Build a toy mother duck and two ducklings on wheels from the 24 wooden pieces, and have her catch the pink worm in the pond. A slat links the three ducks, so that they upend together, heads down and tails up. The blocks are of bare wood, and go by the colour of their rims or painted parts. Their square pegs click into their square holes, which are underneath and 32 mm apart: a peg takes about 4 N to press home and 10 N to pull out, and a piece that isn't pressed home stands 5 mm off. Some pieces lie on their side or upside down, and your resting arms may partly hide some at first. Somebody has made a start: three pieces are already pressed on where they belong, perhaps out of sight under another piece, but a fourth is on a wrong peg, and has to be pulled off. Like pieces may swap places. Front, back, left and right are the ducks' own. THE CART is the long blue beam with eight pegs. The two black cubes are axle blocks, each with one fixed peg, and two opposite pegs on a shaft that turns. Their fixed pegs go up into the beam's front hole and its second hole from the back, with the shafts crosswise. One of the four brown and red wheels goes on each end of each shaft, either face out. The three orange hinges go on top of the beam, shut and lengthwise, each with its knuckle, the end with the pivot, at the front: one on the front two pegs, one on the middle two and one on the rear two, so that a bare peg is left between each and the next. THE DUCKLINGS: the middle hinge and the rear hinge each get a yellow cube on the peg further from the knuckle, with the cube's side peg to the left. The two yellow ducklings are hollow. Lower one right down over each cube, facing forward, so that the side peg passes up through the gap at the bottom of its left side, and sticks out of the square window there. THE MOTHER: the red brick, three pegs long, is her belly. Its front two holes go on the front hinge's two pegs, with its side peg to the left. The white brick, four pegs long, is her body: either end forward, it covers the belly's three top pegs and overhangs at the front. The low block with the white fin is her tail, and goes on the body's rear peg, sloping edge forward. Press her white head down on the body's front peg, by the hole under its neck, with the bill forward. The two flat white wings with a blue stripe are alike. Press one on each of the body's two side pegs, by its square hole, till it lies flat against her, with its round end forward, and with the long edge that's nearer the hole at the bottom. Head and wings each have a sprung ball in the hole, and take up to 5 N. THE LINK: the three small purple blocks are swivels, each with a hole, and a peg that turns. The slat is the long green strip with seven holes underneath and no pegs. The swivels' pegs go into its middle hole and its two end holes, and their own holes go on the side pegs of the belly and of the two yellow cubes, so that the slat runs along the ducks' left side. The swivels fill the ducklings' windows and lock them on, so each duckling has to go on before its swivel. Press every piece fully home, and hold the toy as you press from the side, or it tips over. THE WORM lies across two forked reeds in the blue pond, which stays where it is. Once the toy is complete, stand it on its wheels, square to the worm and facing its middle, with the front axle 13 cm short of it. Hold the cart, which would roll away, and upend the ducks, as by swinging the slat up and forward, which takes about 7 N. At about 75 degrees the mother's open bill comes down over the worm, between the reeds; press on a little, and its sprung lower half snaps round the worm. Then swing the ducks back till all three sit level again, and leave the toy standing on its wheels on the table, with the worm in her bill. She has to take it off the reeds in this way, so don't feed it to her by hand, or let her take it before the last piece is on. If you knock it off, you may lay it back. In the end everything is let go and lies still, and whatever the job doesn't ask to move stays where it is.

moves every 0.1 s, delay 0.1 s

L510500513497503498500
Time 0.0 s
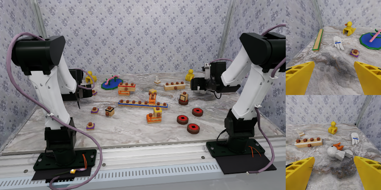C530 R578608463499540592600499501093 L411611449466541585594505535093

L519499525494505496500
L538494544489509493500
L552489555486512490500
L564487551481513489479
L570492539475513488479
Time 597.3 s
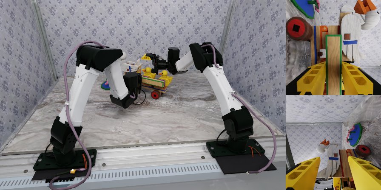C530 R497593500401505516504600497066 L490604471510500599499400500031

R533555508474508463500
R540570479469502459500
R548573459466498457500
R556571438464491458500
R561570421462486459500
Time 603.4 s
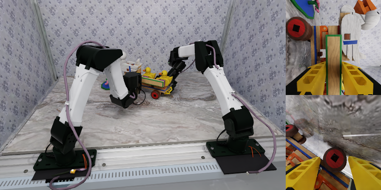C530 R521623472438574475576550459066 L489604472510500599499400500031

R500501498
R501501498
hold
hold
hold
R501501499500500500460
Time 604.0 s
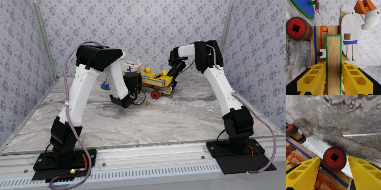C530 R521623471438574475576550459066 L489604472510500599499400500031

R501502499499500500460
R500501499499500500460
R500501499499500500460
R500501499499500500460
hold
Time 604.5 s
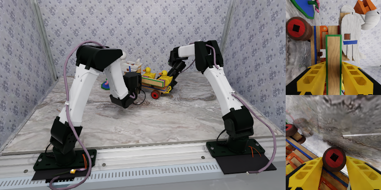C530 R521623471438574475576550459051 L489604472510500600499400500031

hold
R503505498499500498490 L496489502503498498490
R506509496498500496490 L492478504506496495490
R509513495497500495490 L487469506509495493490
R511516494496501493490 L483463507511493492490
R512517493496501493490 L482461507511493491490
R512517493496501493490 L481462507510493492490
R512517493495500493490 L480463508510493492490
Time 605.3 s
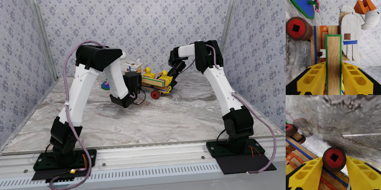C530 R521623471438574475576550459051 L490603472510500599500400501031

R511517494495500493490 L478465508509493493490
R511517494495500493490 L476466509509492493490
R511517494496500493490 L475468509508492494490
R511517494496500493490 L474469509508492494490
R509516494496500494490 L472471510508492494490
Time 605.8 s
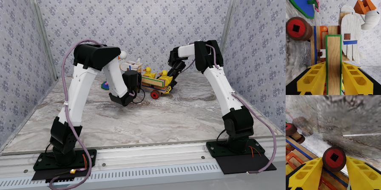C530 R521623471438574475577550460051 L489603472511503599501400503031

R509515494496500494490 L471472510507492495490
R509515495496500494490 L470474511507492495490
R509515495497500494490 L469475511507492495490
R509515496497500495490 L468477511507491495490
R509515496498499495490 L467478511506491496490
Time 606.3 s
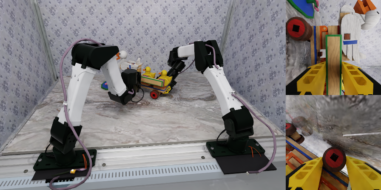C530 R521623471438574474576549458051 L489603473513505599502400504031

R510515496498499495490 L467479512506491496490
R510515496499498495490 L466480512506491496490
R510515497499498495490 L466480512506491496490
R510515497499498495490 L466481512506491496490
R510515497499498495490 L466482511506491497490
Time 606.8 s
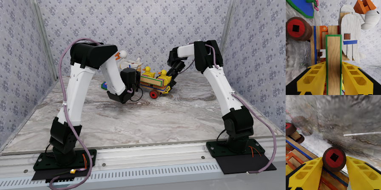C530 R520622471437574474575549457051 L489602474515506599503400505031

R510515497500497495490 L466482511506491497490
R511515497500497495490 L467482511506491497490
R511515497500497495490 L467482510506490497490
R511516497500497495490 L467482510506490497490
R511516497500497495490 L467482510506490497490
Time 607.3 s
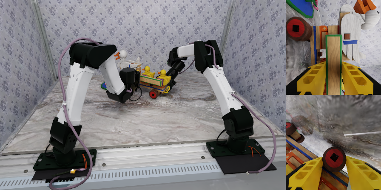C530 R520622471437573475575549456051 L488602474517506598502400505031

R511516497500497495490 L467482510506490497490
R511516496500497495490 L467483510506489497490
R511516496500497495490 L467483509506489497490
R512516497500497495490 L467482509506489497490
R513516496500497494490 L467481509507488496490
R514516496499497494490 L468479508508488495490
R516517495499497493490 L468477507509487494490
R518517495499497492490 L468474506511486493490
R520518494498497492490 L468472505512485492490
R522518494498498491490 L468470504513483491490
R523519493497498490490 L469467503515482490490
R525519492497498490490 L469465503516482489490
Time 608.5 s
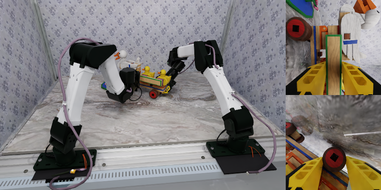C530 R520622471437573475575549456051 L488602474517506598502400506031

R525519492496498490490 L468463503517481488490
R525518492496499490490 L468462503518481487490
R525518492495499490490 L468463503518482487490
R525519491495500489490 L469464503518482487490
R524519491494500489490 L470465503517483487490
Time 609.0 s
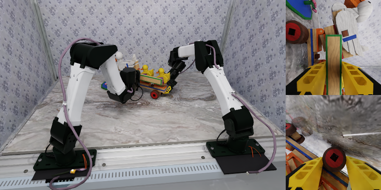C530 R521623471438574474576549458051 L488600474513503599501400502031

R523519491494500489490 L472467503516484488490
R522519491494500489490 L473469503515485488490
R521518491494500489490 L474470502515486489490
R521519490494500489490 L475470502514486489490
R520519490494500490490 L476471502514487489490
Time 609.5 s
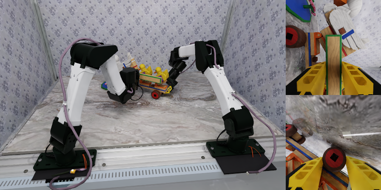C530 R522623471438574475576549458051 L486599474509500600500400500031

R520519490494500490490 L478472502514488490490
R519518490494500490490 L480472502513490490490
R519519490494501489490 L482473502512491491490
R519519490494501489490 L486474501510493492490
R519519490494501489490 L490475500510495492490
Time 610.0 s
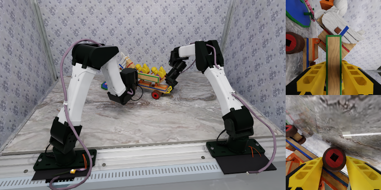C530 R522623471438574475576550459051 L483598474502496600498400496031

R519519490494501489490 L496476499509498493490
R519519490494501489490 L502477499509501493490
R519519490493501489490 L506476498509503494490
R519519490493502489490 L506477498509503494490
R519519491493502489490 L506477498509503494490
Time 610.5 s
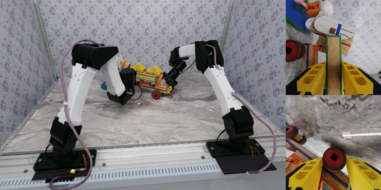C530 R522623471438574475577550459051 L479598475495496600498400496031

R519519490493501489490 L506477498509503494490
R519519491493501489490 L506477498509503494490
R519519491493502489490 L505477498509503494490
R519519491493502489490 L505477498509503494490
R519519491493502490490 L505477498509503494490
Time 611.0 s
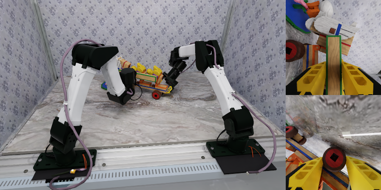C530 R522623471438574474577549459051 L479598475496496600498400496031

R519519491494502490490 L505477498509503494490
R519518491494502490490 L504477498509503494490
R518519491494502490490 L504478498509503494490
R518519492494501490490 L503478498509502494490
R518519492494501490490 L503478498509502494490
R515517493495501491490 L503480499508502495490
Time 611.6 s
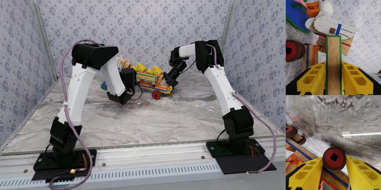C530 R523623471439575474577549459051 L480598475496496600498400496031

R512516494495501492490 L502483500506503495490
R509515495496501493490 L501486501505503496490
R506513497497501495490 L500490503503503498490
R503512497498501496490 L500492504502503499490
R501511498498501497490 L499495504501503500490
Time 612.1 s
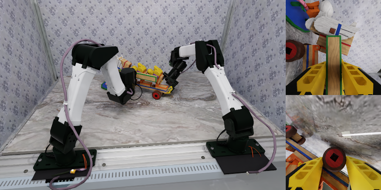C530 R523623470439575474577549459051 L480598475497496600498400496031

R500510499499501497490 L499496504
R499509500499501498490 L498499504500503500490
R498508501500501499490 L498501504498503501490
R496507502 L498502504498502502490
R495507502500501500490 L498504503498502502490
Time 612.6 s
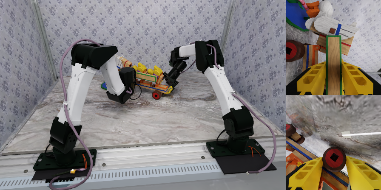C530 R523623470439575474577549459051 L480598476500496600498400496031

R496507502 L498503502498501502490
R496507502 L498503502498501502490
R496507502 L498503502498501502490
R496507502 L498503502498501502490
R495507502 L498503501498501502490
R496507502 L498503501
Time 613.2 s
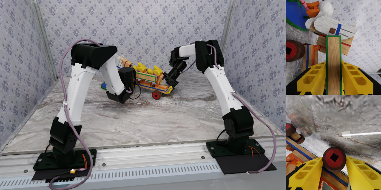C530 R523623470439575474577549459051 L480598477501496600498400496031

R496507502 L498503501
R496507502 L498503500
R496507502 L498503500
R496507502 L498502499
R496507502 L498503499
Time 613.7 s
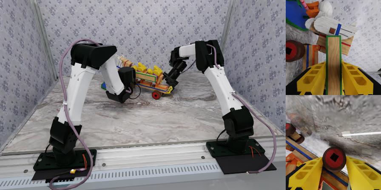C530 R523623470439575474577548458051 L480598477502497600498400497031

R496507502 L498503499
R496507502 L499502499
R496507502 L499502499
R496507502 L499502499
R496507502 L499502499
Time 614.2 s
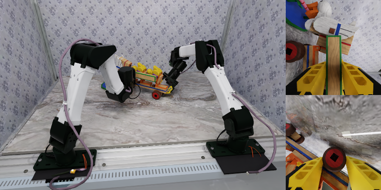C530 R523623470439575474577548458051 L480598477502498600498400498031

R496507502 L499502499
R493503504502499501490 L498509499497500502490
R491500506503499503490 L497516499495500503490
R489498507504499504490 L497522499493500505490
R488497508504499504490 L496529499491499506490
R488497508504499504490 L497529498491499506490
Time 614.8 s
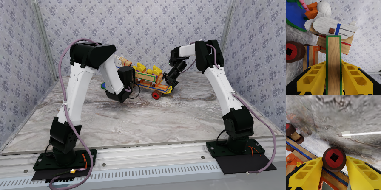C530 R523623470439575474577548458051 L480598478502498600498400498031

R488497508504499505490 L497528498491499506490
R491499506503499504490 L493530499491498506490
R494500504502500503490 L489533499490496506490
R496502503501500502490 L485534500489495507490
R498503502500500501490 L481537500488494507490
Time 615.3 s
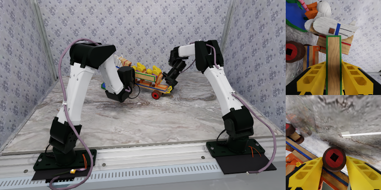C530 R522623471440576474578548459051 L479598478502498600499400498031

R498503502 L482537500488494507490
R500504501499500500490 L479538500488493507490
R501505500 L479539499488492507490
R503506499498500499490 L477540499488491507490
R503506499 L475540499487490508490
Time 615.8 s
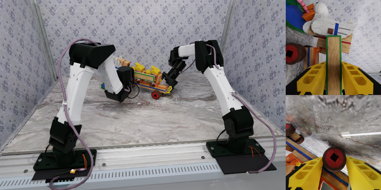C530 R522623471440576474578548459051 L478598478502498600499400498031

R504507498497500498490 L473542499487489508490
R506508497497500497490 L470543500487488508490
R506508496496500497490 L468544500486488508490
R506508496496500497490 L468543500486488508490
R506508496496500497490 L469543500486488508490
R506508496496500497490 L469543500486488508490
R506508496496501497490 L469544500486488508490
R506508496496501497490 L469544499486488508490
